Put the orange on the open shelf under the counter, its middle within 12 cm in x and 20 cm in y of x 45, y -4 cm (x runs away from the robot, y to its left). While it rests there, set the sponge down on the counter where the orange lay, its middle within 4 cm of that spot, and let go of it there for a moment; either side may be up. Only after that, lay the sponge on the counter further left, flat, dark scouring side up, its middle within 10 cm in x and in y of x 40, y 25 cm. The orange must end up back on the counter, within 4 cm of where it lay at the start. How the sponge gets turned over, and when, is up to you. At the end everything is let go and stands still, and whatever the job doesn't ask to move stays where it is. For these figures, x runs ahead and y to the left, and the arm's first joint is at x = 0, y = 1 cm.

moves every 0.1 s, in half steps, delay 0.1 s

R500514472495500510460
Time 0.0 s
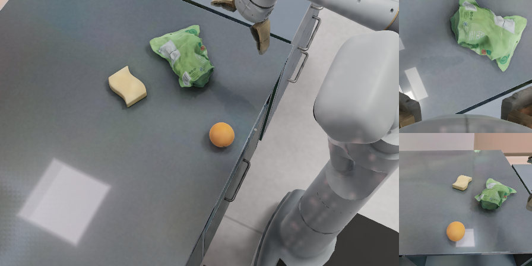C567 R523779443468595500569524432164e623743396

R499526446488500521460
R509524445490500521466
R509524445488500519485
R505526438482498519495
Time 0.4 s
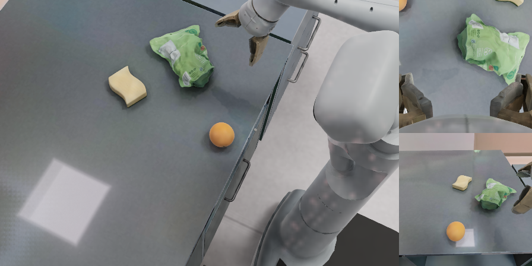C567 R522784434455589493566528431118e631742389

R507526444484498517500
R505528444483498517500
R505528438479498516500
R505530438475496514500
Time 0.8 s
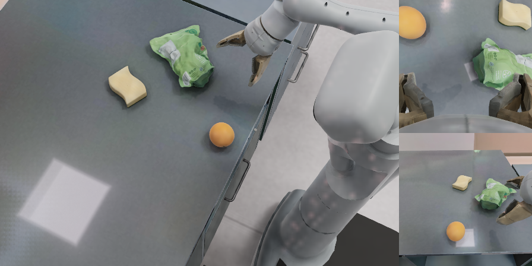C567 R522789421444580479564527428116e637742380

R505530438475496514500
R505532440473496512500
R505530438471494510500
R503530444473492508500
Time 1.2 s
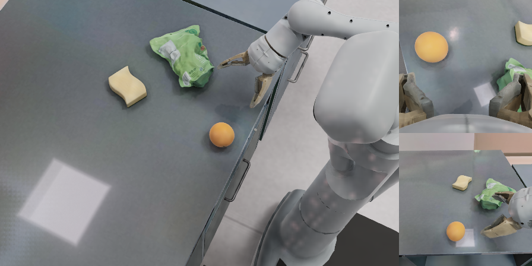C567 R523795407437568462565518426116e640741376

R504528454476494504500
R503522464480496502500
R502514482490498501500
R501512484492498499500
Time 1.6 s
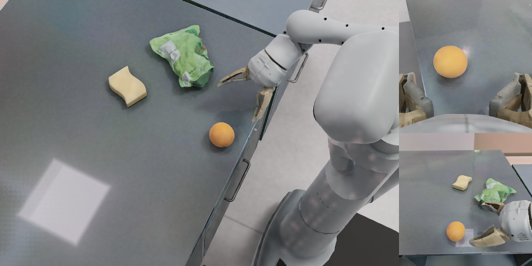C567 R523800398437558449568509427116e640741376

R500510480490496501500
R502512482490496501500
R501510486490498499500
R501508488492498499500
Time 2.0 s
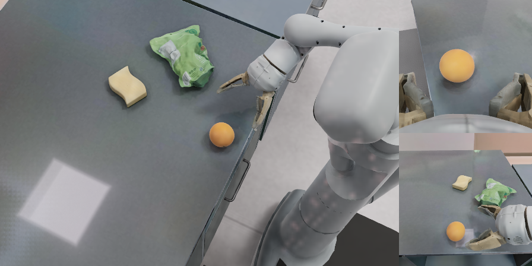C567 R523801395438554444569505428116e639741377

R501508490494498499500
R503508490494498499500
R501506490
R501506490496498500500
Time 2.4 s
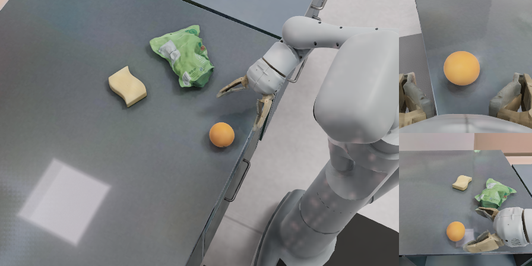C567 R523802392439552440570501429116e638742378

R501504492496498500500
R502504498
hold
hold
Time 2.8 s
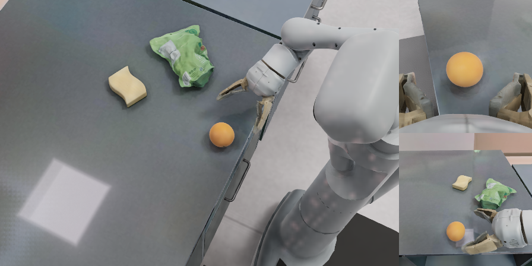C567 R523803391439551439571500430116e637742379

hold
R483518484
R469534467
R462542457
R462542457498500500500
R469534465
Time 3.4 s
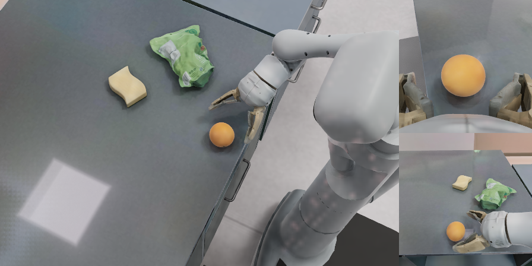C567 R517810385439551439570500429116e635742381

R478526474
R485516483
R491510487
R495506494500498500460
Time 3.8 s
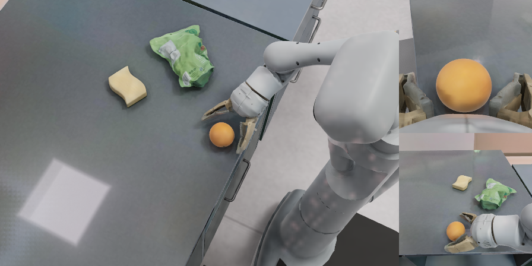C567 R513814381439550439570499429116e633742384

R498502496500498500460
R498500498500500500460
R498500498500500500460
R498500498500500500460
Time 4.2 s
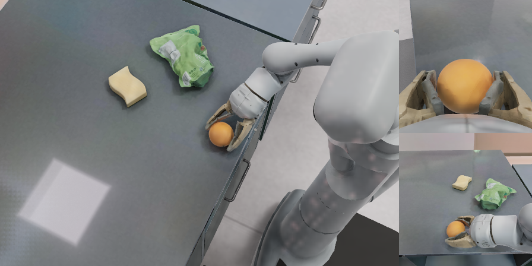C567 R513815380439550439571499429067e632742384

R500500498500500500460
R500500498500500500460
R500500500500500500460
R500500500
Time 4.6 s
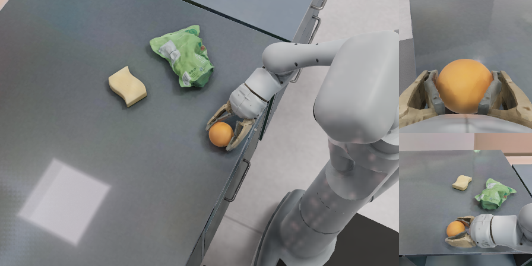C567 R513815380439550439570499429064e632742384

R500482500
R500464500
R498432502
R498414502
R498442502
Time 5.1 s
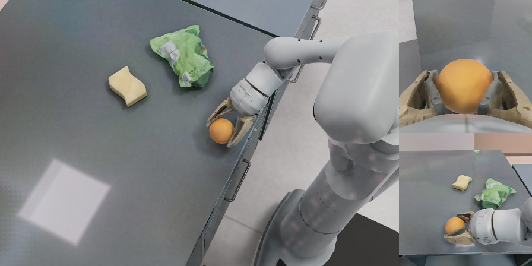C567 R513806380440550438571498429063e634742382

R498480502
hold
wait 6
R524500504
R547498508500498500490
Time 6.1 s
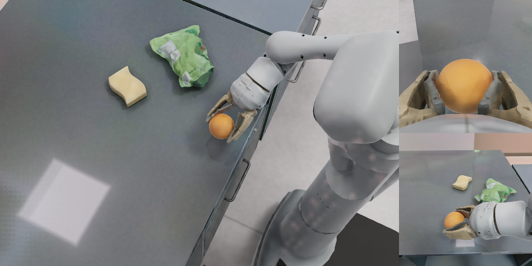C567 R513801380439550438571499429063e636741379

R563498515
R567498516500500502490
R569498516500498502490
R569498516
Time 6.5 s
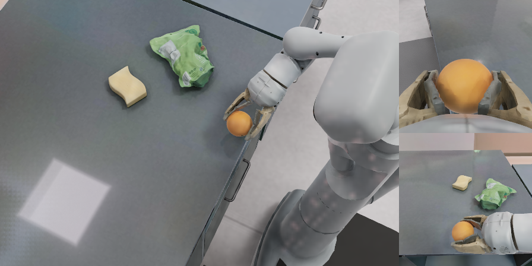C567 R524800382440550437572500431063e640741373

R569498516
R569498516500500500490
R567508516
R567518518
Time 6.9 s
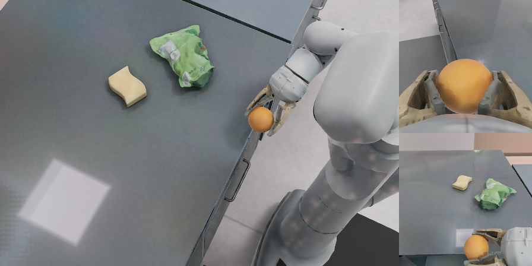C567 R540800385441550436574500432063e645741365

R567520520
R554536521500506498490
R542554520500508500490
R538560519500508500490
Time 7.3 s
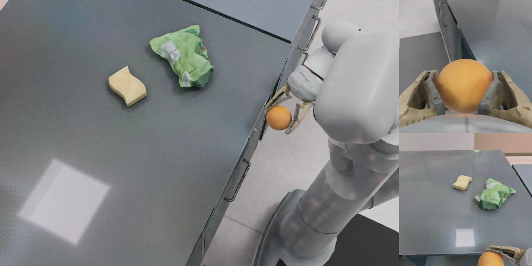C567 R552806389440550437572500431063e647741360

R527564518498510498490
R515568517498510500490
R511570515498510500490
R509570515498510498490
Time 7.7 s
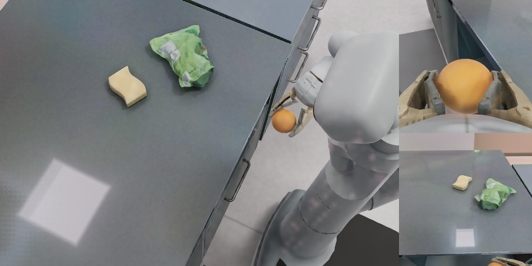C567 R557819392436550442568501427063e647741362

R509572515498510498490
R507572513496510500490
R509572513496510500490
R509572513498510498490
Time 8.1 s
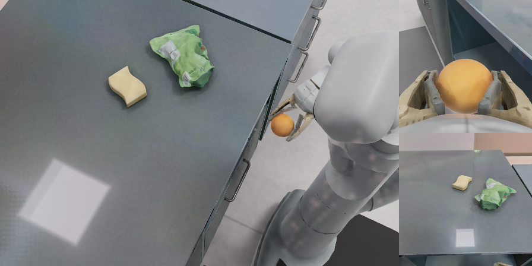C567 R558834396432550446562501422063e644742369

R509570513498510498490
R509570513496508500490
R509574513496510500490
R509574511496510500490
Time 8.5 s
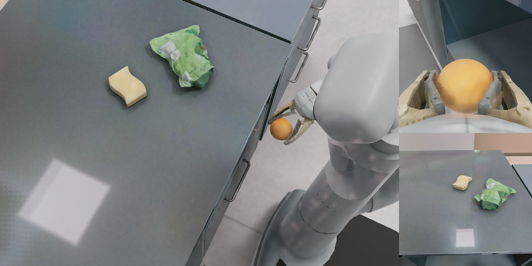C567 R559848399429550451557501418063e642743379

R507572511498510500490
R505572512498510498490
R503572510496510498490
R489568513496510500490
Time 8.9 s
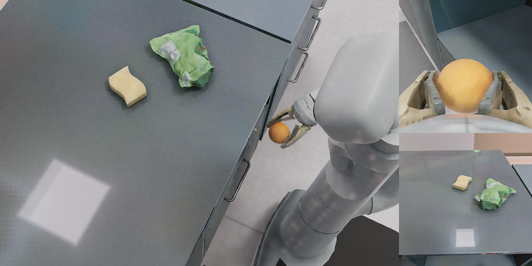C567 R560862403426551456551501414063e640748391

R479566514496510500490
R473562516496510500490
R460550517498510500490
R448540516498510502490
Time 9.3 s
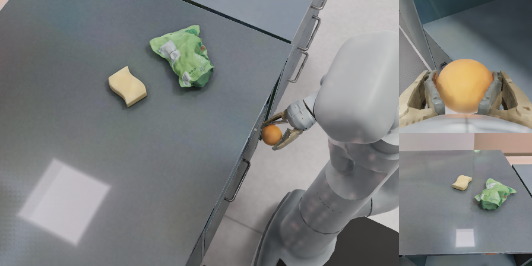C567 R555875407423551462544500410063e639755405

R444536515498508502490
R440530515498508500490
R435520514498506500490
R437516513498506502490
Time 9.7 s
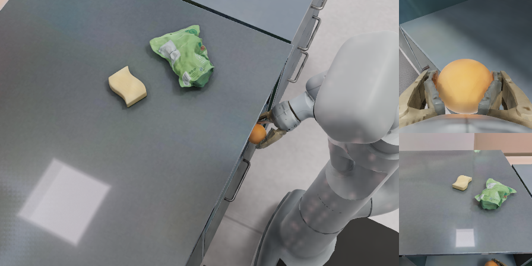C567 R543882411420551467538500408063e638763416

R435520510498506502490
R441520509
R451516508498504500490
R459514507
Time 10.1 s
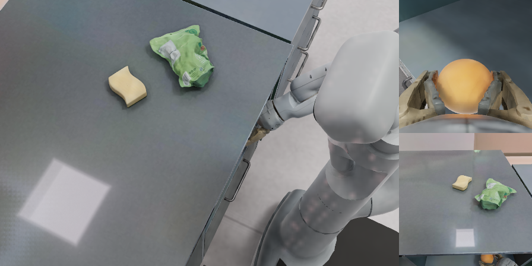C567 R530885414419550470534500406063e635771424

R478508500498502502490
R490516497
R496522500
R496522500
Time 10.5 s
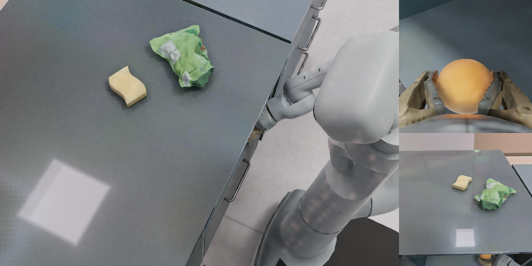C567 R526887415418550471533500406063e634775428

R496518498
R498514498
R498512498
R498512500
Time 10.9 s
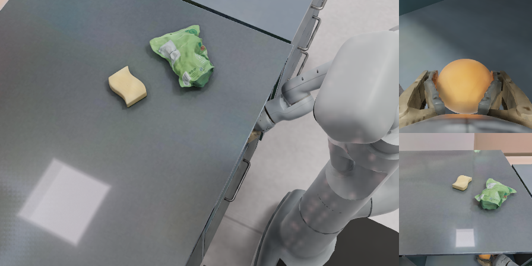C567 R525891415418550471533499406063e634779431

R498512498
R498512498
R500508498
R500504498500502500540
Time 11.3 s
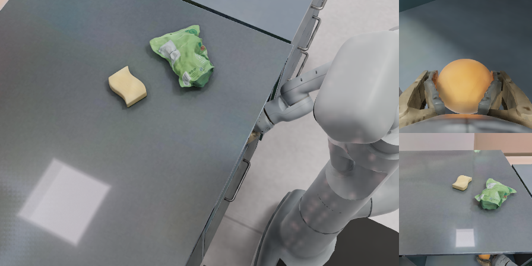C567 R524893415418550471533499406063e635782433

R500502498500502500540
R500500498500500500535
R502502498500500500514
hold
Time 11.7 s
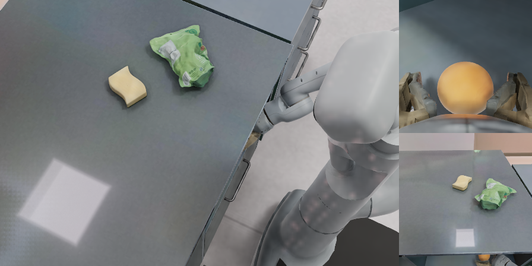C567 R524893415418550472532499405104e636782433

hold
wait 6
R523482508
R545464516
R569450518502498498500
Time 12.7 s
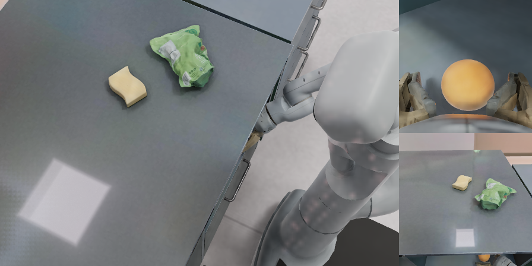C567 R528891416418549471532498405105e636779430

R581442513502496500500
R576454501504494500500
R565468486504494498500
R562474477502494498500
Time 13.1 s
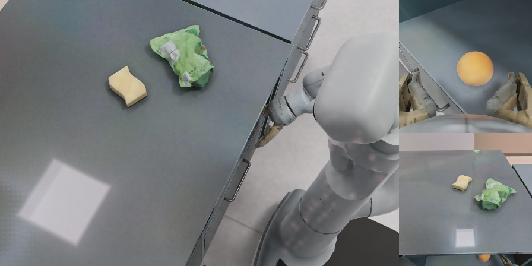C567 R543882416419549469536499407105e638765417

R560472477502494500500
R560472477500494500500
R560472477500494498500
R565448471502492498500
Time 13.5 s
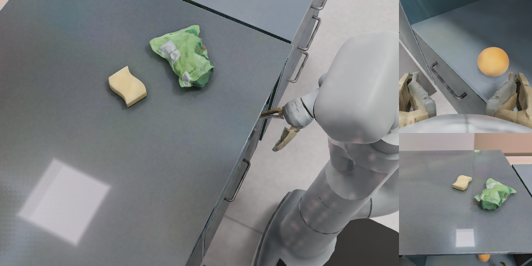C567 R555877410421549464540499409105e642758406

R569422468504490496500
R550400476506494495500
R528388482506496495500
R509382489508496495500
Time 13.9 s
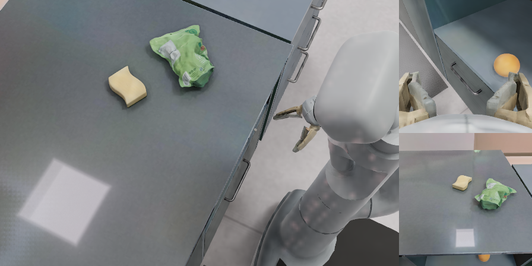C567 R567860404424552460545497411105e645747384

R499382494508496495500
R494378495508496497500
R492378495508498497500
R493378493508498495500
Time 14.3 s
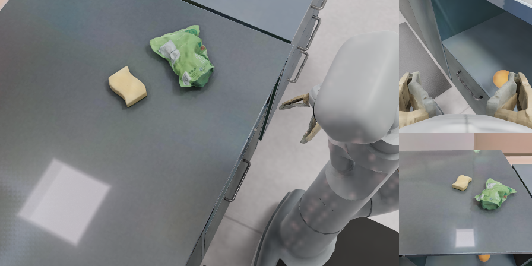C567 R568836401428556460547498412105e647742360

R493378491506496495500
R491378493506496495500
R486380495508496495500
R468384499508496495500
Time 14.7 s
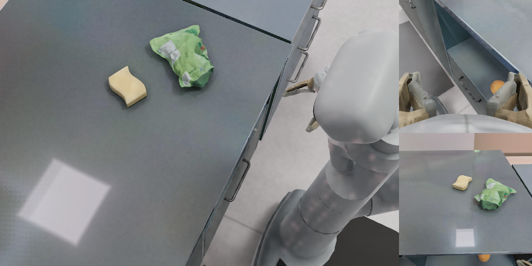C567 R567815400431560460548497412105e650742346

R452390502509496493500
R431412506509494491500
R417432511509492491500
R419458513507492493500
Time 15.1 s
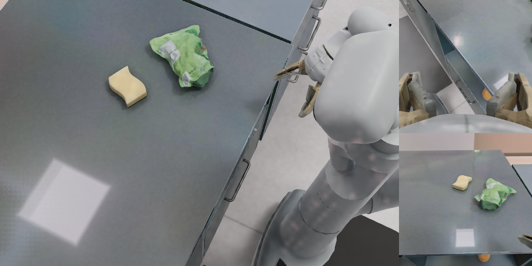C567 R555791401437568463550499413105e650742347

R427478514505494494500
R433484512505496494500
R431490512505496494500
R429494514503496494500
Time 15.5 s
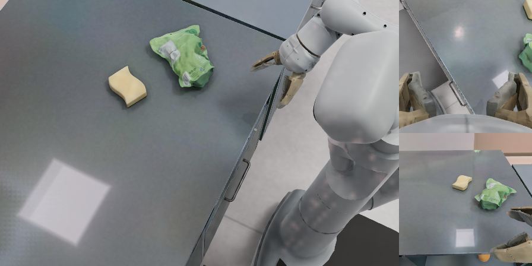C567 R540787404441572464552500415105e646741361

R431496514503494494500
R429496514505494494500
R427496514505496494500
R429496512503496494500
